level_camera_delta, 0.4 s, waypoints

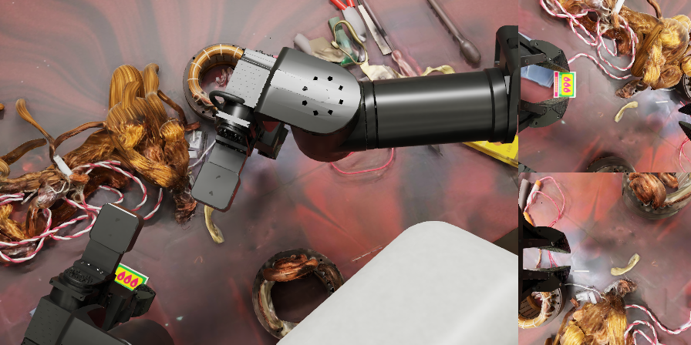R -9 1101 262, 0 100 0, -92 0 39, 22. L -183 1108 71, 13 96 23, 89 -1 -46, 43. Camera 1154, 0 98 20, 100 0 0

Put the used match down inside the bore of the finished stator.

R470536500500492500499 L429498449500510501489
